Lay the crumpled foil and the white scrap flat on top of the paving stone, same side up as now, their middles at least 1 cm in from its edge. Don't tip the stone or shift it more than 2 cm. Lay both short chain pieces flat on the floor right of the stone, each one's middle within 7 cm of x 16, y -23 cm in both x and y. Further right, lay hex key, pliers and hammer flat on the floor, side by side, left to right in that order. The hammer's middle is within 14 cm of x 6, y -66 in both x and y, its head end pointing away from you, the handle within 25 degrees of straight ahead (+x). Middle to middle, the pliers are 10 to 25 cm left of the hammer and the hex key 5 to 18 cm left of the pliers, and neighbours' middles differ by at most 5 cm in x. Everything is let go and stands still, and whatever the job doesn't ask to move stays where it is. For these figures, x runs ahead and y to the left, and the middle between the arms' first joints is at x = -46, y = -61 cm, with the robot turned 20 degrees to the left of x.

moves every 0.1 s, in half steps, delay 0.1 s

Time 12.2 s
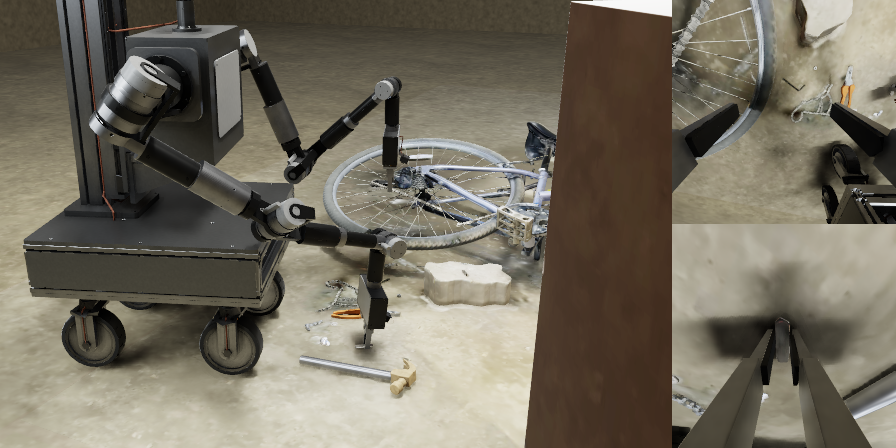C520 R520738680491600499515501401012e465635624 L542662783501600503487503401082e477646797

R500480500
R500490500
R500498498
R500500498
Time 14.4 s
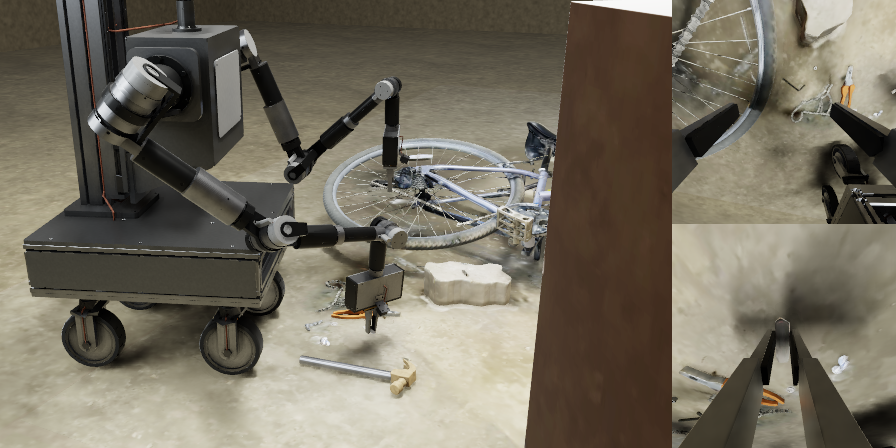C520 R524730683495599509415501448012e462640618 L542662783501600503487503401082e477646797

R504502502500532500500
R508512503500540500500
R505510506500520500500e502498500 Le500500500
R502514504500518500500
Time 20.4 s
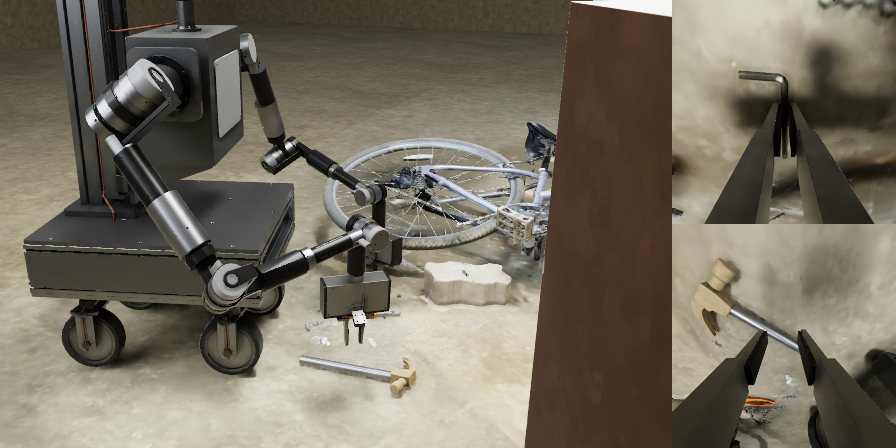C520 R511710632498599510403501476026e446648566 L533740776501600500428501570005e465643829

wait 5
L498478500
L500452498
L508450479500486500496
L510458465500470500496
L516478444500456500496
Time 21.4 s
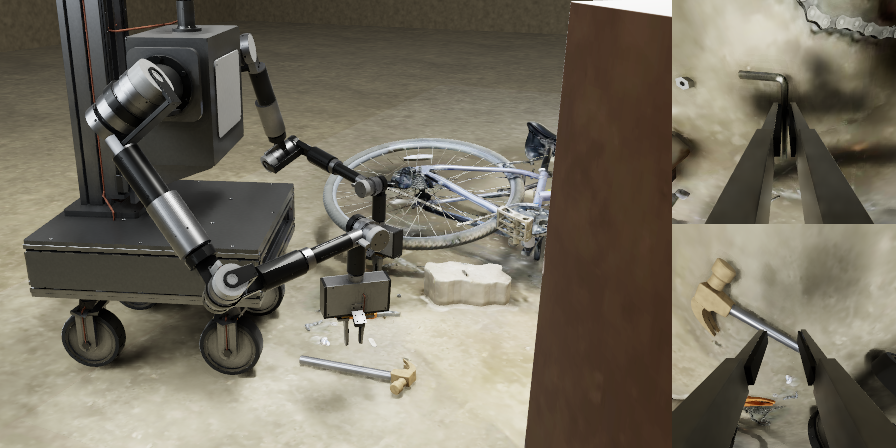C520 R511710632498599510403501476026e446648566 L533732774500600500423500564005e465644828

L518494428498446500496
L519498419498444498496
L520500421500442500496
L517500420498442500496
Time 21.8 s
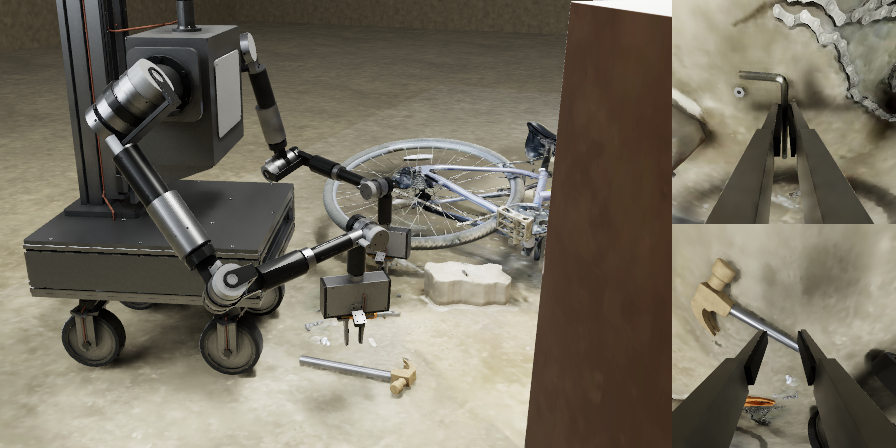C520 R511710632498599510403501476026e446648566 L537730759500600500404500527005e467649813

L519500419498442500496
L518500422500442500496
L519498419500442500496
L518498422498444500496
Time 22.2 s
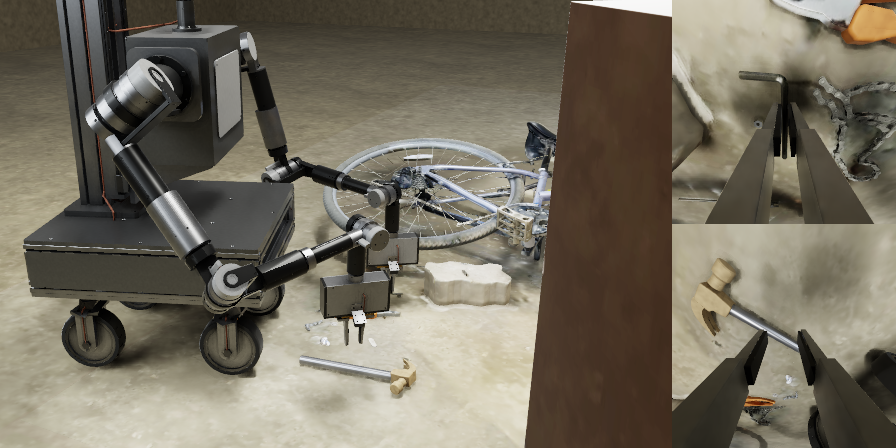C520 R511710632498599510403501476026e446648566 L541730743500600500402500482005e468651795

L519498419498442500496
Re500500500 L511500453498468500496e514492460
Re500500500 L502498484e515492508
Re500500500 Le517492524
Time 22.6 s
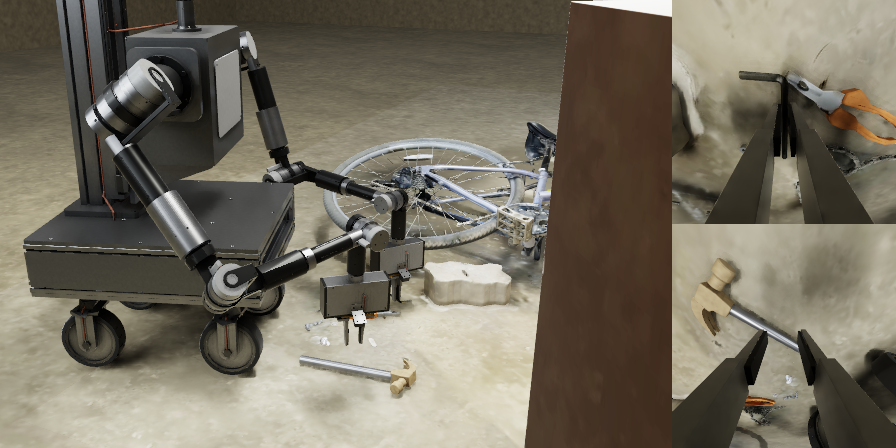C520 R511710632498599510403501476026e446648566 L544730730500600499412499453005e471650781

L509500471502474500496
Re500500500 L509500469502474500496e516490476
Re500500500 L504496481e517490506
Re500500500 Le516492522
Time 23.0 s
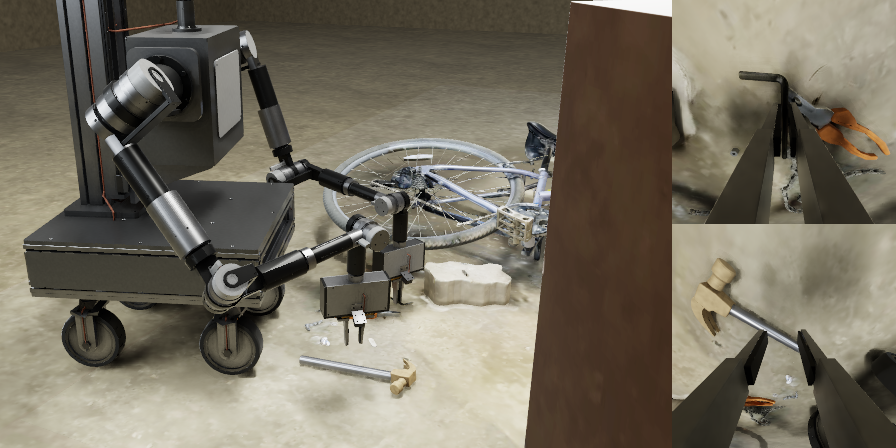C520 R511710632498599510403501476026e446648566 L544730726500600499418500443005e474648780

L509500473500474498496
Re500500500 L509500469500474498496e514490478
Re500500500 L502498484e519488504
Re500500500 Le520488518
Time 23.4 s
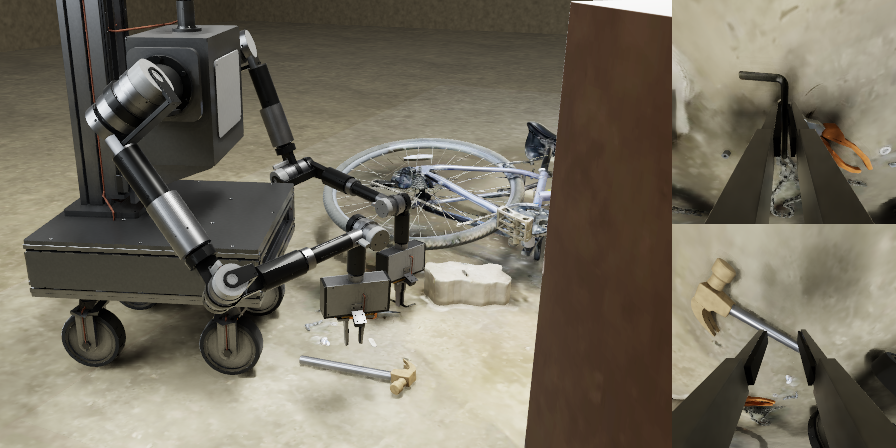C520 R511710632498599510403501476026e446648566 L545730722501600499425500434005e478646779

L509500473500474500496
Re500500500 L509500471500476500496e515486474
Re500500500 L502498484e520486498
Re500500500 Le520488514
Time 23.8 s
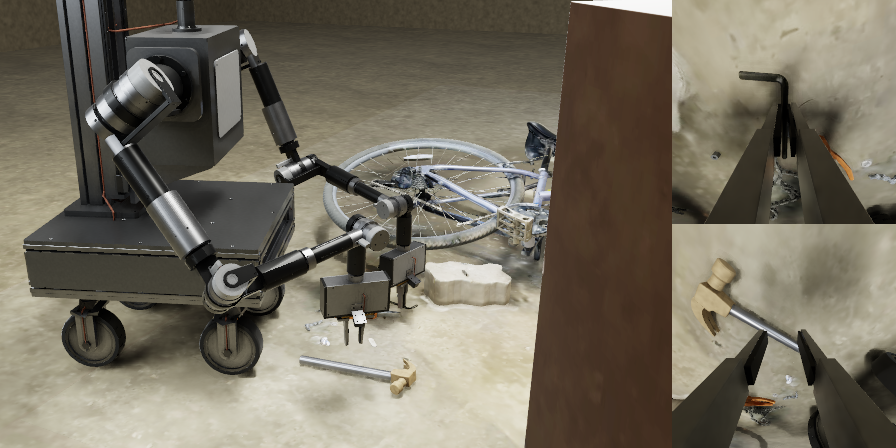C520 R511710632498599510403501476026e446648566 L546730718500600499432500426005e481644778

Re500500500 Le520488514
L509500471502474500496
Re500500500 L511500471502474500496e517484470
Re500500500 L502498486e521484504
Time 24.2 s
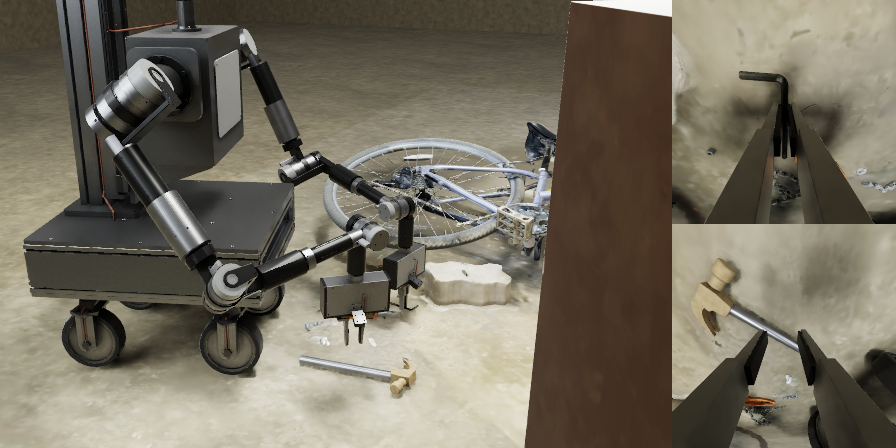C520 R511710632498599510403501476026e446648566 L548731716500600500440501420005e484642778

L506510479500482500496
Re500500500 L506512481500480500496e516486484
Re500500500 L499504492e519486506
L506512481500482500496
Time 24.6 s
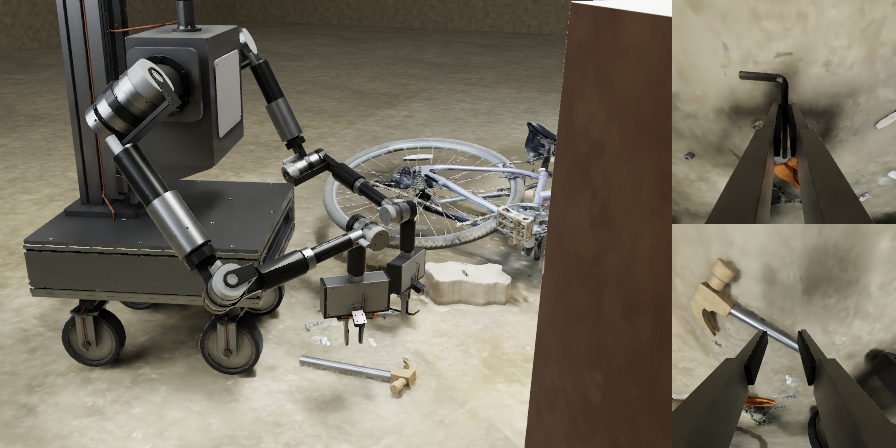C520 R511710632498599510403501476026e446648566 L548732712500600500448500415005e487639774

Re500500500 L506512483500482500496e514486480
L501520488
L504534496
Re500500500 L500524500e509490491
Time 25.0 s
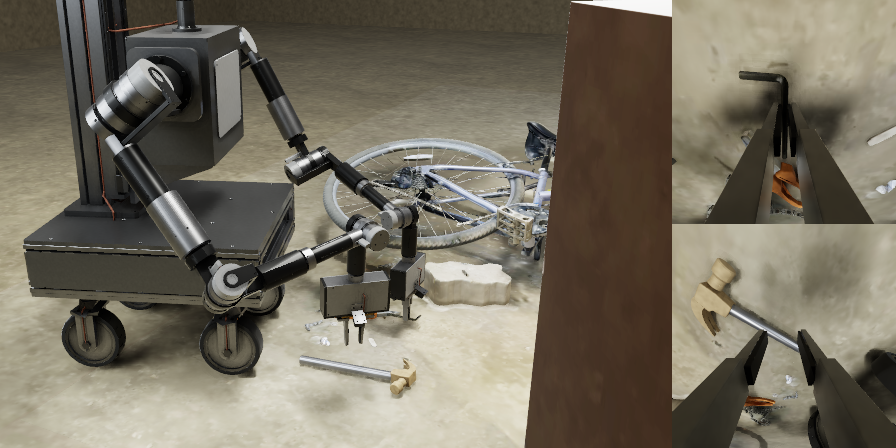C520 R511710632498599510403501476026e446648566 L549736709500600499455499411005e489637771

L500512502
L502512502
L500508502500498500515
L500502500500498500515
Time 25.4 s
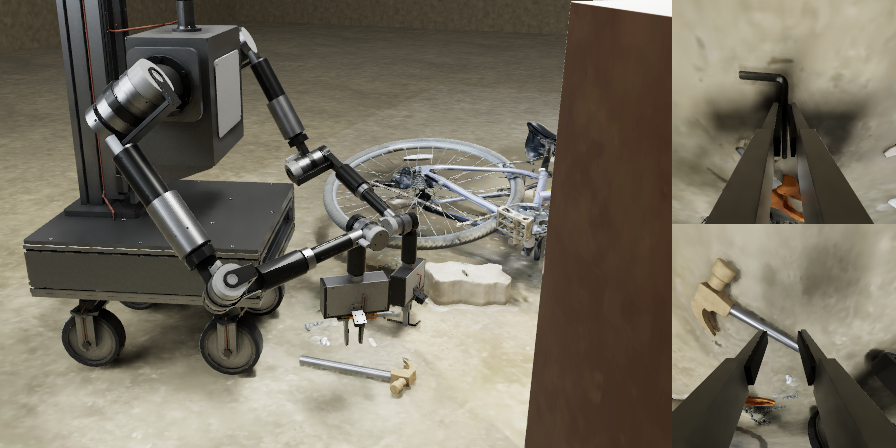C520 R511710632498599510403501476026e446648566 L549739710500600500455500411009e490636770

L502500502500500500505
hold
hold
hold
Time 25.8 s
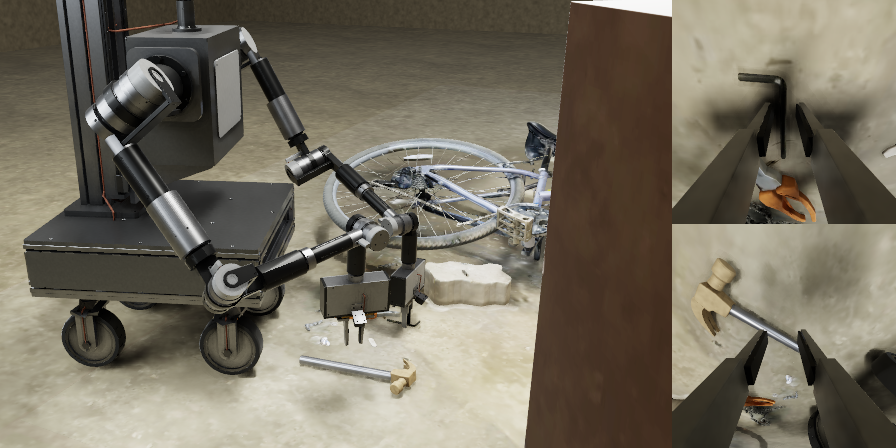C520 R511710632498599510403501476026e446648566 L549739709500600500455500411019e490636770

hold
hold
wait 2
L500478500
L500454500
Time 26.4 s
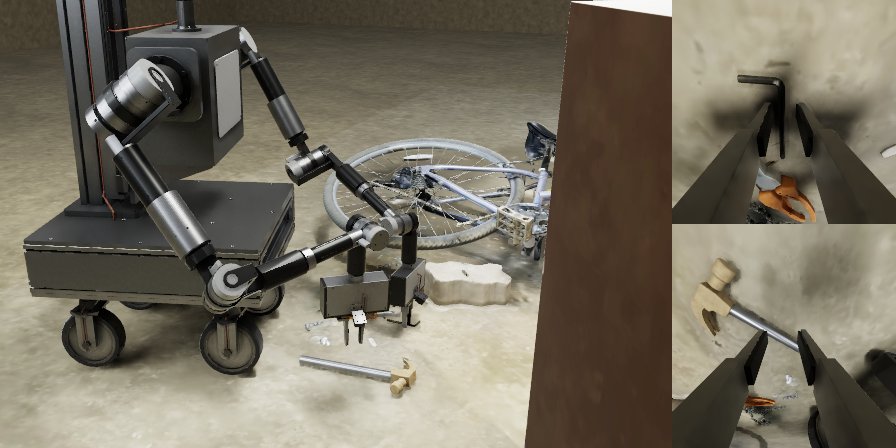C520 R511710632498599510403501476026e446648566 L549738709500600500455500411019e490636770

L486450485498514496500
L473454473493528493500
L457472460489542491500e460536524
L445490454487552491500e449542516
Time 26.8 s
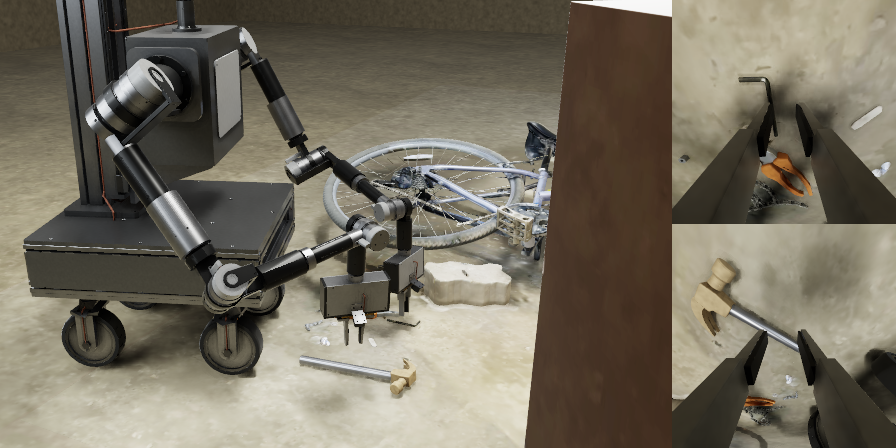C520 R511710632498599510403501476026e446648566 L546728705504600496442499418019e488638776

L436496447487552491504
L440492446487552489500
L443494452487552491500
L443494452489554491500e452532499
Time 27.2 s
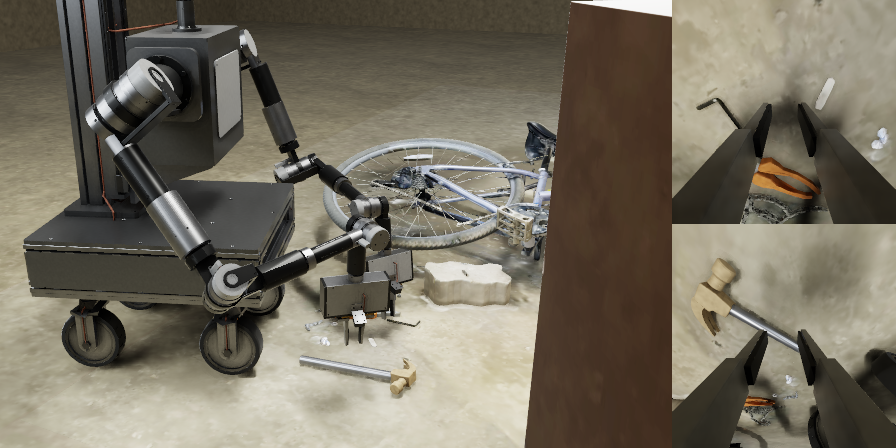C520 R511710632498599510403501476026e446648566 L534726693508598484415498448023e480645780

L453494459491544491500e444534486
L458496462489532495500
L478498482496516498500
L494500499e489506495
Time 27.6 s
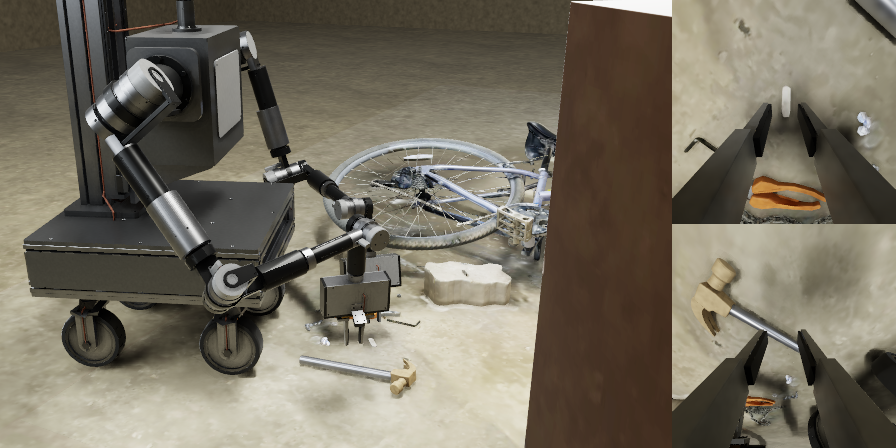C520 R511710632498599510403501476026e446648566 L525725685507597475403501476023e473649780

Le489506495
hold
hold
hold
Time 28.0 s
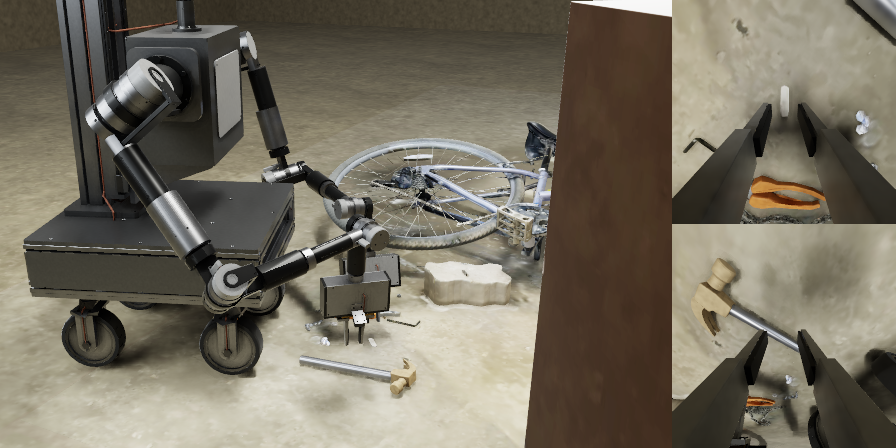C520 R511710632498599510403501476026e446648566 L525725686507597475403500476023e472650779

L501516494
L500532486500496500500
Re500500500 L499520492e491504487
L499526490500496500500e486506481
Re500500500 L501522492e501498492
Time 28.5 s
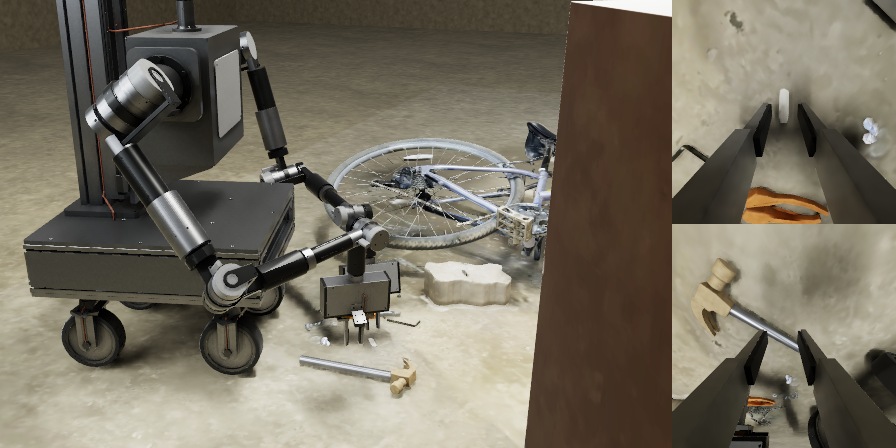C520 R511710632498599510403501476026e446648566 L525729684507597475403501474023e472650777

L501528488
Re500500500 L503520492e512494495
L500518496
L504522496
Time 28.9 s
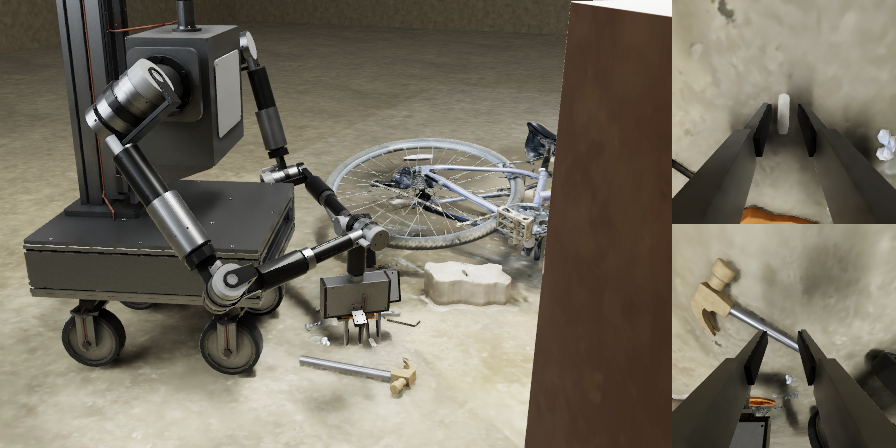C520 R511710632498599510403501476026e446648566 L525735682508597475404501473023e472649775

Re500500500 L502512498e510494501
L502506498
L504510496
L500510496
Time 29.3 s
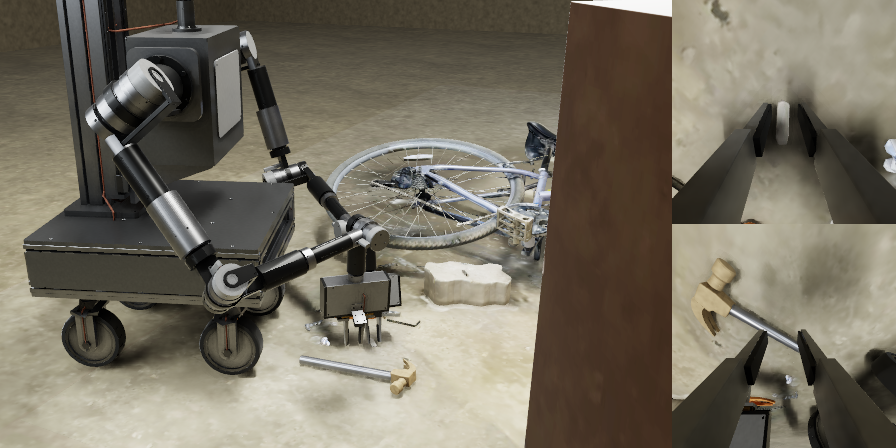C520 R511710632498599510403501476026e446648566 L525737681508597475404501473023e474648774

L500508498
L502506498
Re500500500 Le509496505
L500502500
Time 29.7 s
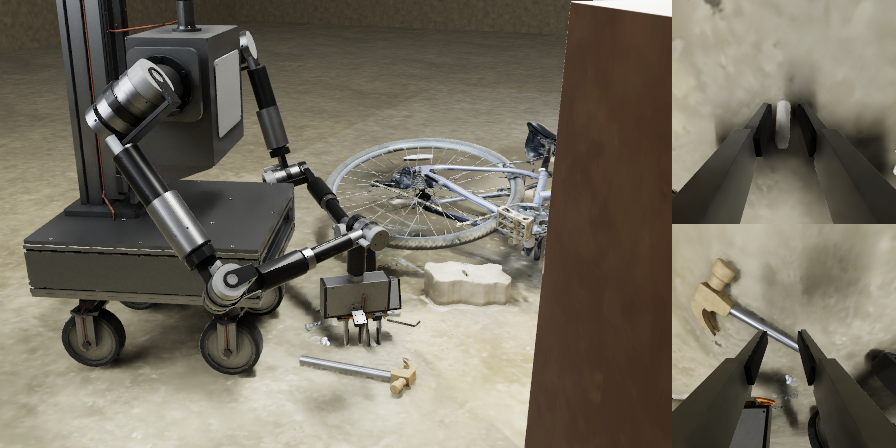C520 R511710632498599510403501476026e446648566 L525739681507597475404501473023e474648773

L500502498500498500487
L500504500500498500487
L500502500500500500495
hold
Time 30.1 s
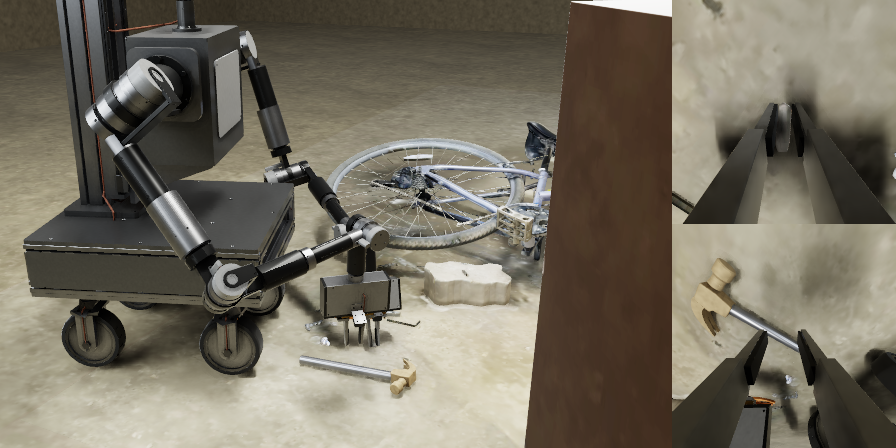C520 R511710632498599510403501476026e446648566 L526739680508597475404501472011e475648774

L500492500
L500482500
L500480500e492504503
L500480500e492504503
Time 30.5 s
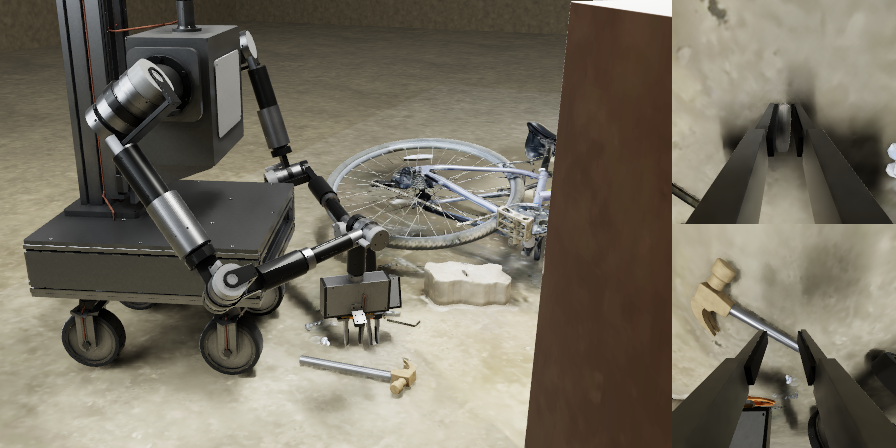C520 R511710632498599510403501476026e446648566 L526737680508597475404501472011e475648774

L500488498
hold
hold
hold
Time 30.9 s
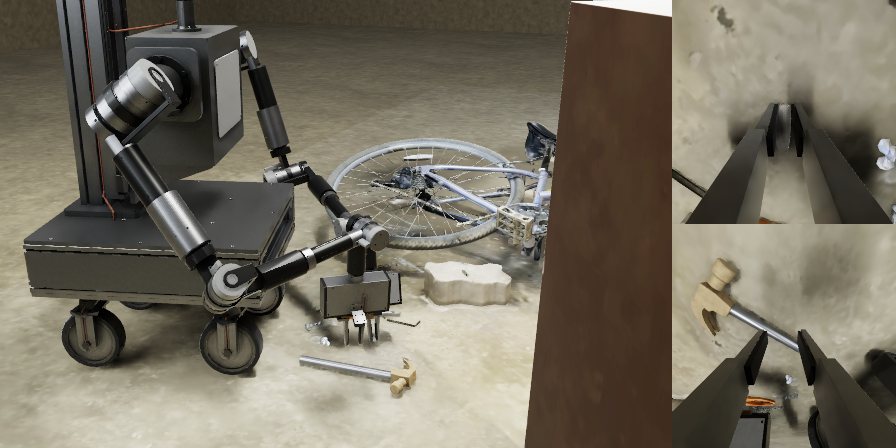C520 R511710632498599510403501476026e446648566 L526735680508597475404501472011e474648774

hold
L505478506
L509456511
L534452537498496500500e490508519
L557460562498492500500e491508529
L571466577500490500500
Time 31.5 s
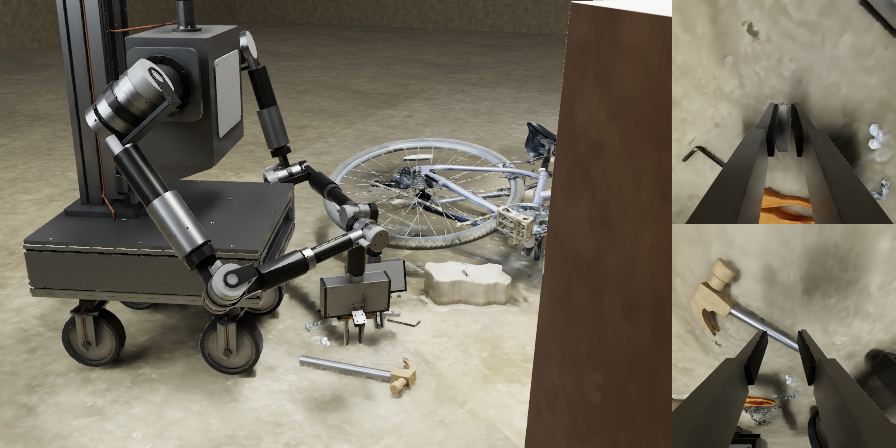C520 R511710632498599510403501476026e446648566 L531727686508596475404500471011e475648778

L578468588500492500500
L584466589500490498500
L582468590500490498500
L582468590500490500500
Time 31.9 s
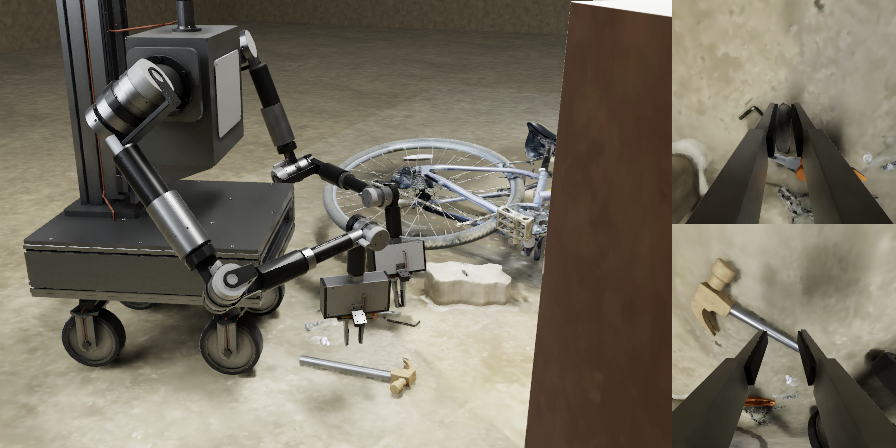C520 R511710632498599510403501476026e446648566 L546721704510596475407500464011e479646788

L580468588502490500500
L582466590502490498500e526478531
L582468592500490498500e525476529
L579476594500492500500
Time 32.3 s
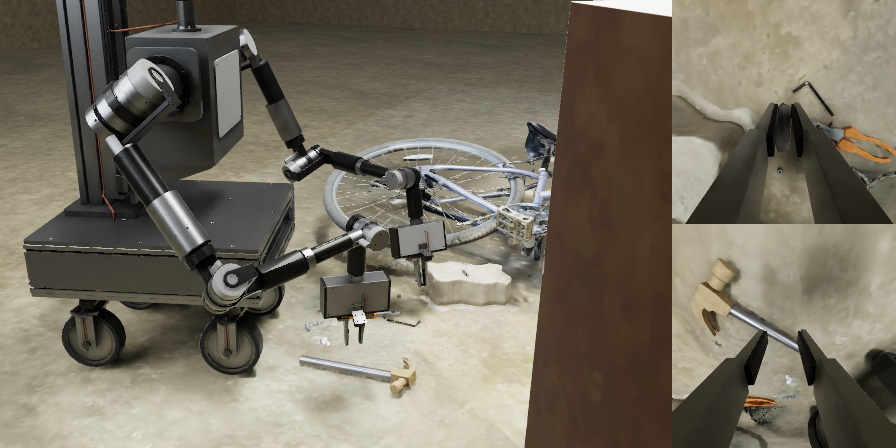C520 R511710632498599510403501476026e446648566 L563714722512597477409501458011e485641796

L577482594500492500500
L574490589500492500500
L565498581500494500500
L542514552
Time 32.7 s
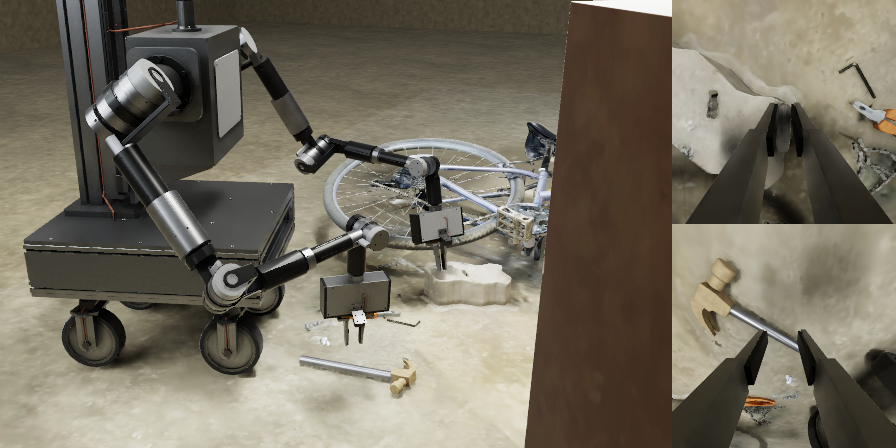C520 R511710632498599510403501476026e446648566 L578711742512597477411500454011e491635801

L521528526
L505526508
L500516502
L500508500500500500515
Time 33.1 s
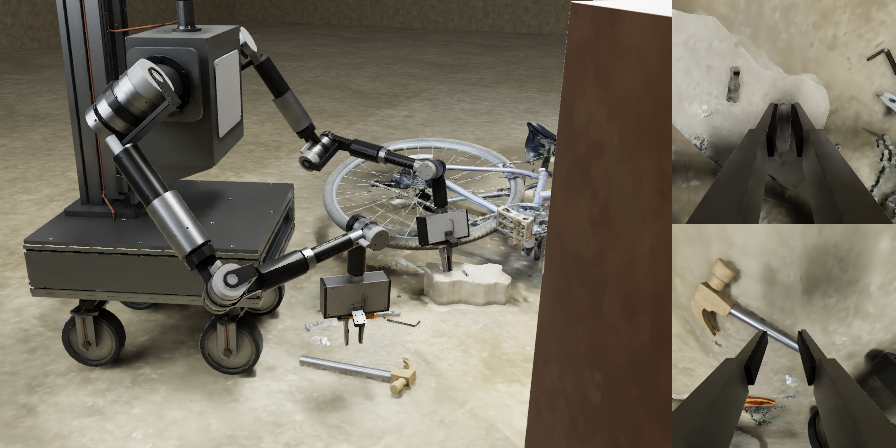C520 R511710632498599510403501476026e446648566 L583716748513597477412500452011e493633802

L500502500500500500515
hold
hold
hold
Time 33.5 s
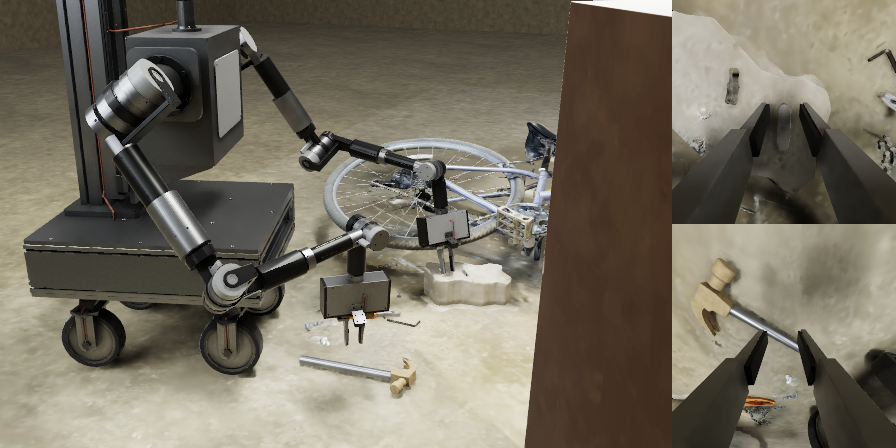C520 R511710632498599510403501476026e446648566 L583716748513597477412500452026e493633802

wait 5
L499474506
L495448511
L524448520491516495500
L553456528481534492500
L559470526481534492500
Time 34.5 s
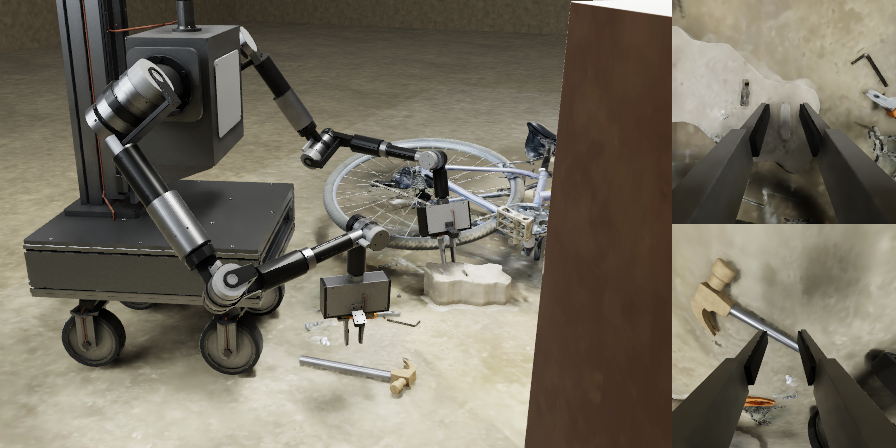C520 R511710632498599510403501476026e446648566 L585708749511595471408499462026e495630805

L559480524483528492500
L532492513492514497500
L510494503
hold
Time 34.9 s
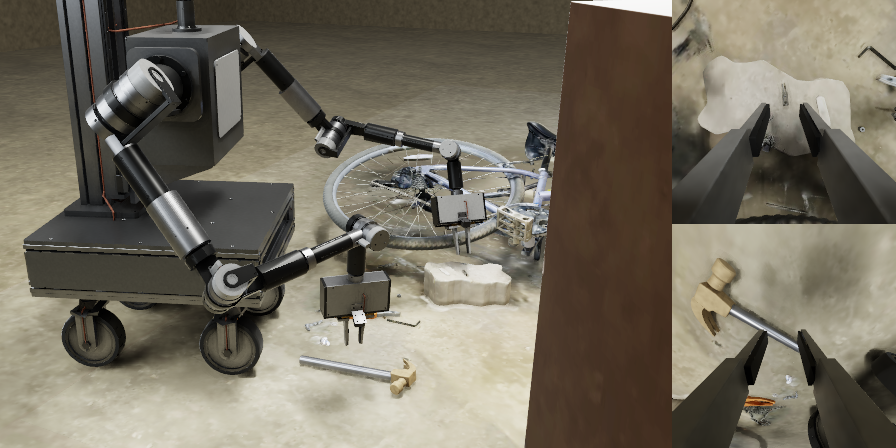C520 R511710632498599510403501476026e446648566 L595704754510591461403501477026e502622806

hold
hold
L501516494500496500500
L503530490500490500500
L500542484498490500500
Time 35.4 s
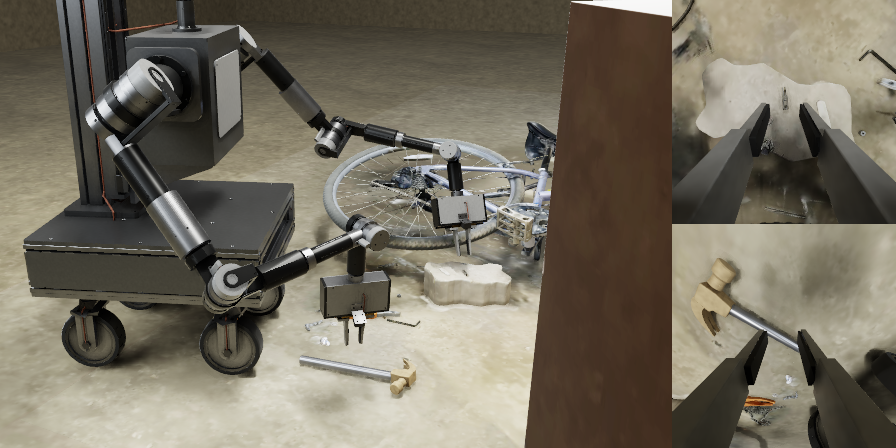C520 R511710632498599510403501476026e446648566 L595706753511591461403501475026e502623804

L500548482500490500500
L500540484500494502500
L500528486
L503518490
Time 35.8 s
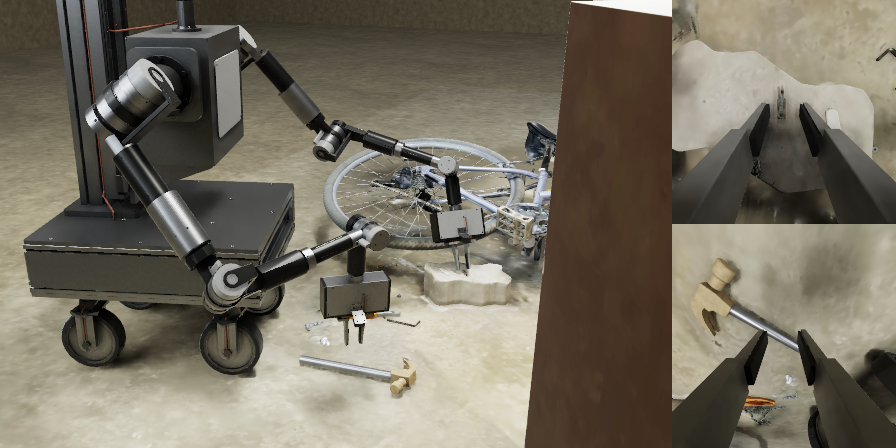C520 R511710632498599510403501476026e446648566 L594716750513592462405500470026e502624800

L503512492
L504508496
L501508494
L500504496500500500479
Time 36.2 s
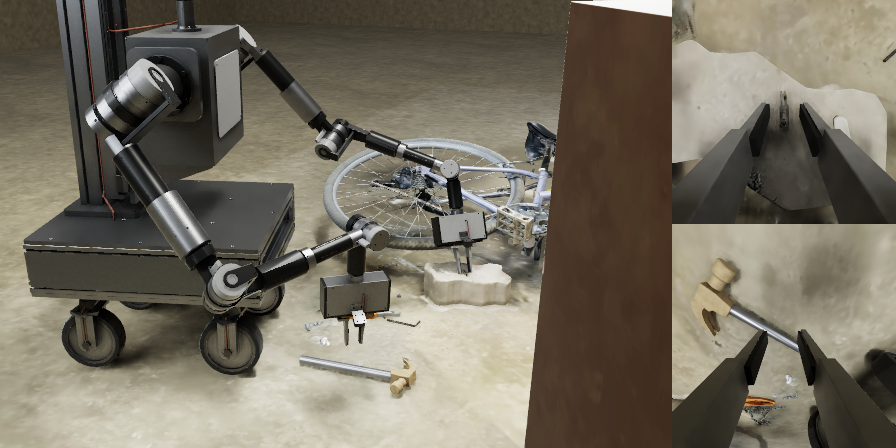C520 R511710632498599510403501476026e446648566 L596718749513591462405500469026e503622797

L500502498500500500479
L498502500
hold
hold
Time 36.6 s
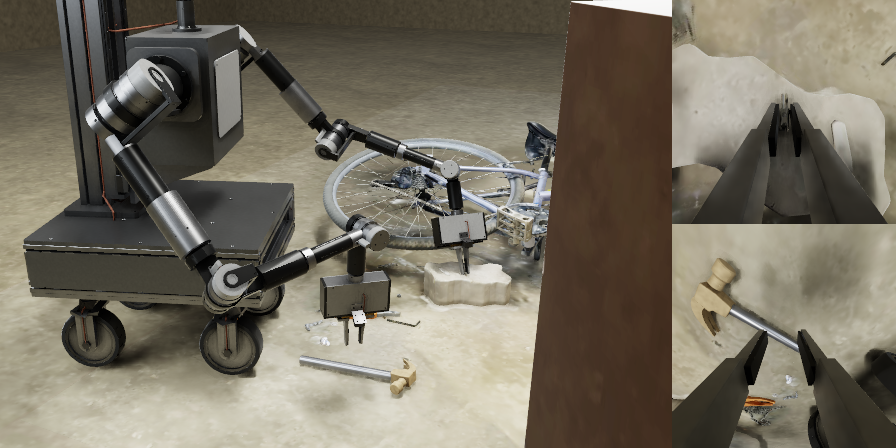C520 R511710632498599510403501476026e446648566 L595718748513591461405500469009e503623796

hold
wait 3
L499480492
L497458486
L491468457500474498491
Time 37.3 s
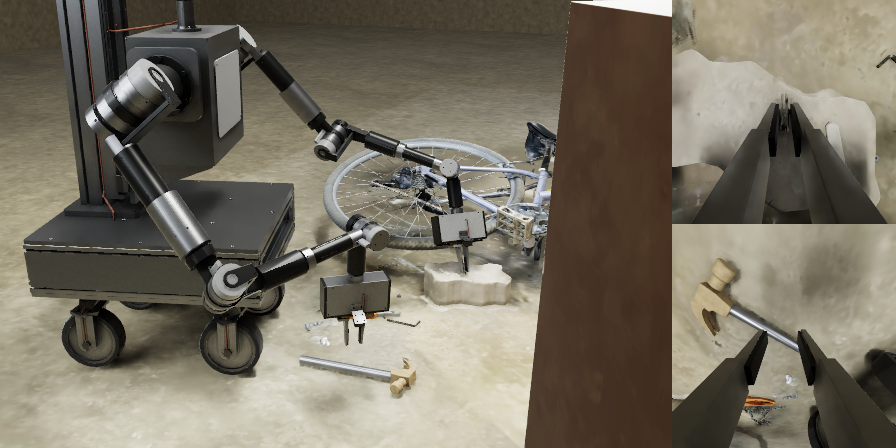C520 R511710632498599510403501476026e446648566 L595715746513591461405500469009e502624797

L488484427500448498491
L479510418500446500491
L483522413500448500491
L487540419498448500491
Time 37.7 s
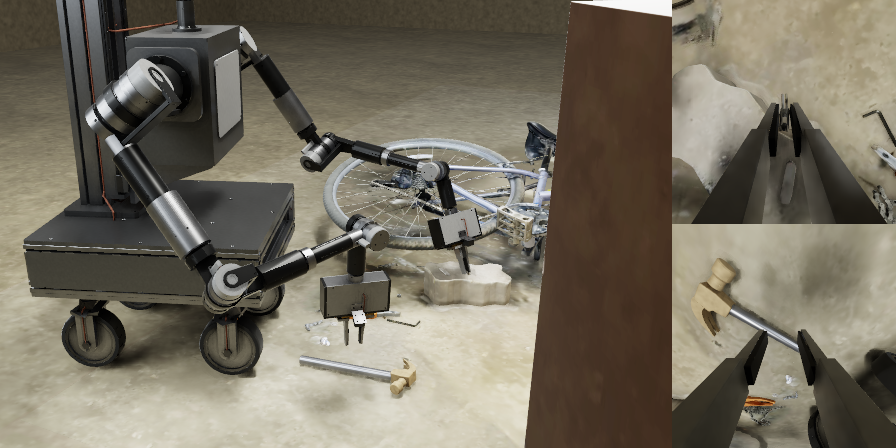C520 R511710632498599510403501476026e446648566 L593713733526591469422501437009e494633794

L492552424498446500491
L493562432500446502491
L495566438500446502491
L497562450498460500491
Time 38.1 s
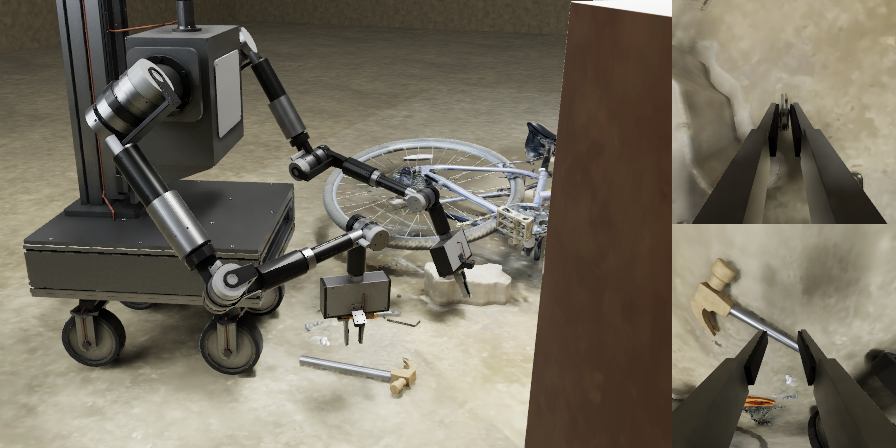C520 R511710632498599510403501476026e446648566 L592725719537591483456501410009e489637777

L496556464500476500491
L498544480500488500491
L501536492
L502524498
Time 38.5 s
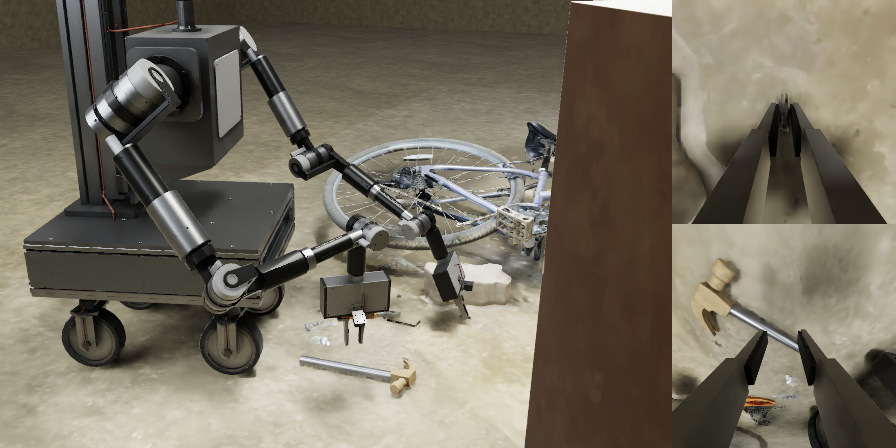C520 R511710632498599510403501476026e446648566 L591737713539591488471500404009e491632764

L500514500
L500506500500500500515e514488500
L500502500500500500515e510492503
L502500504502502500506
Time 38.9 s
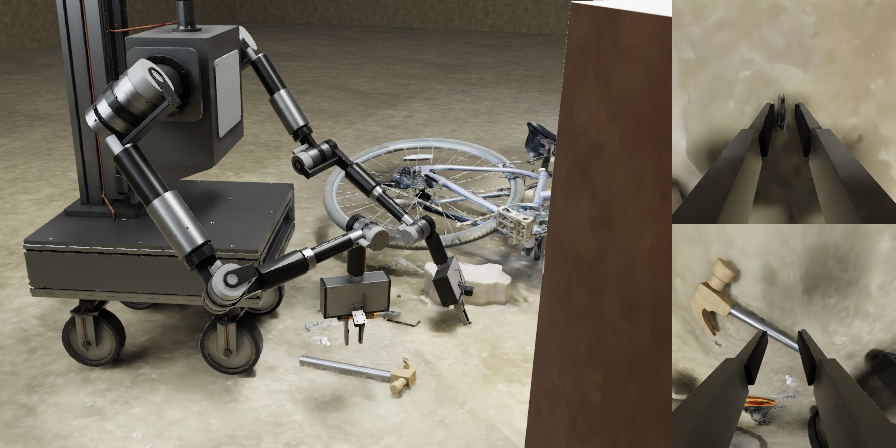C520 R511710632498599510403501476026e446648566 L591739711539591487471499404021e494629761

hold
hold
hold
hold
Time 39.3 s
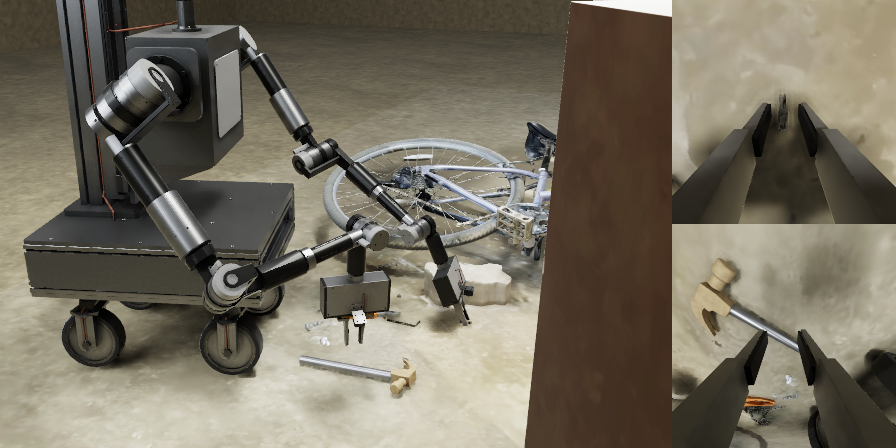C520 R511710632498599510403501476026e446648566 L592739712539591488470500404023e494630762

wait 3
L492478501
L484458504
Re500500500 L488478505e486526538
L466476504498496502500
Re500500500 L469482507e482526540
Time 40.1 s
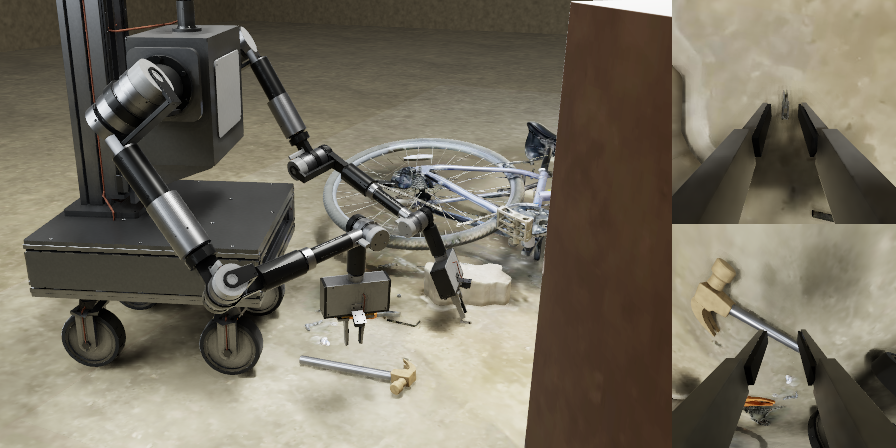C520 R511710632498599510403501476026e446648566 L589732713539591488471500404023e489636769

L456482507500496502500
L419480515503492506508
L391492516501488508508
L381498517501488510507
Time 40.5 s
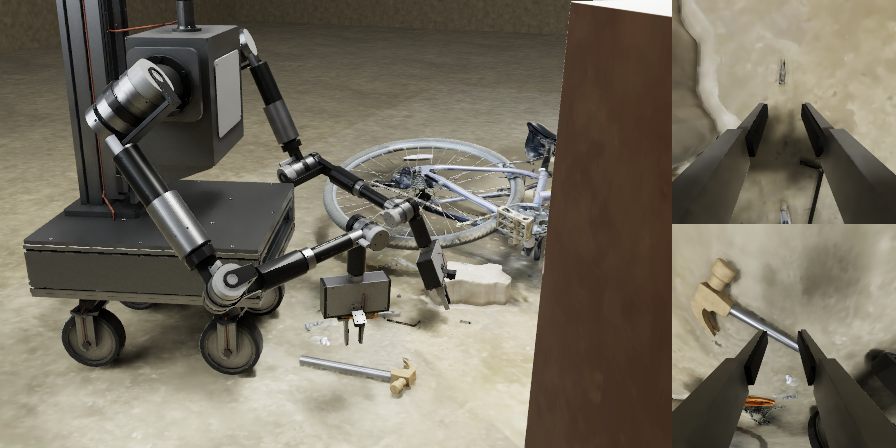C520 R511710632498599510403501476026e446648566 L576728715536593491477500403030e481644778

L383496515501488510505
L383496515501488510507
L385494512499488508506
L383496515501488510507
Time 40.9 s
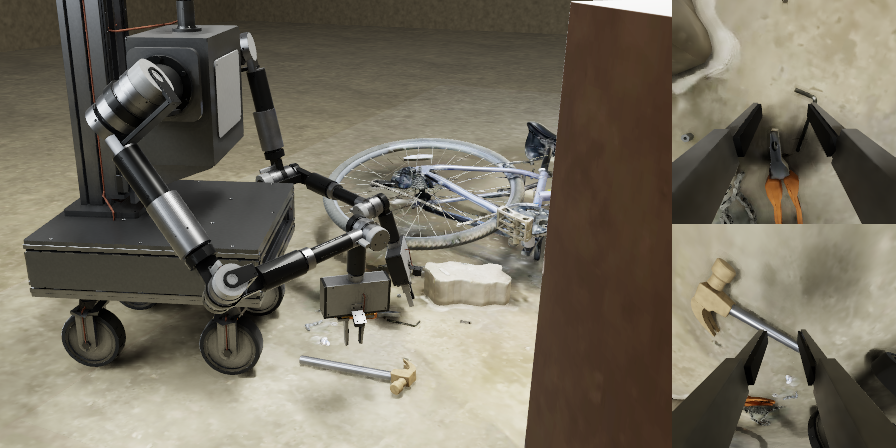C520 R511710632498599510403501476026e446648566 L551726719530595495487499401041e465653785

L385498514501488510505
L391494512501488508506
Re500500500 L436498507501494506505e477508525
Re500500500 L484502500e519494528
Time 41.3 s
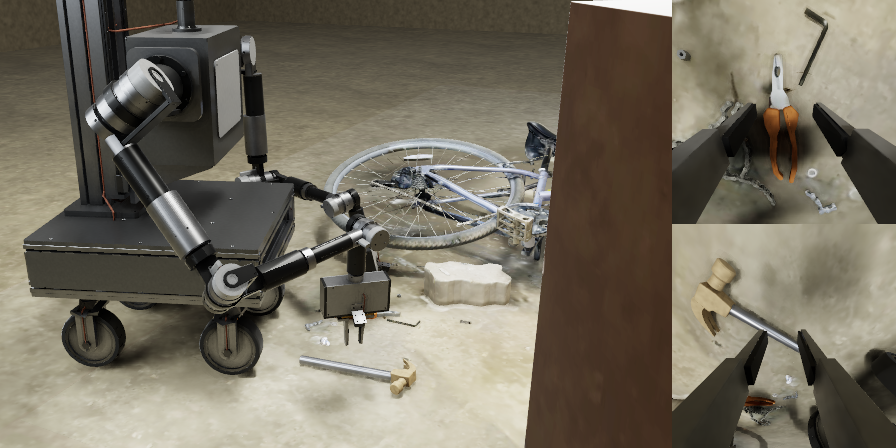C520 R511710632498599510403501476026e446648566 L528725722524597499495500400050e451659789

L461496508500496502500
Re500500500 L460496506e488502519
Re500500500 L482502500e512496521
L482498504500498502500
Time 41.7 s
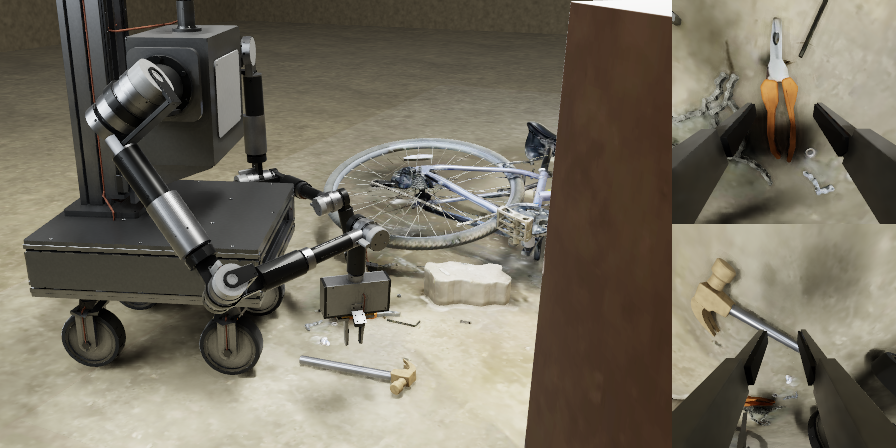C520 R511710632498599510403501476026e446648566 L522725722522598499497500400051e450659793

Re500500500 L483498506e503498512
L474500503500498502500
L480500504
L494500501
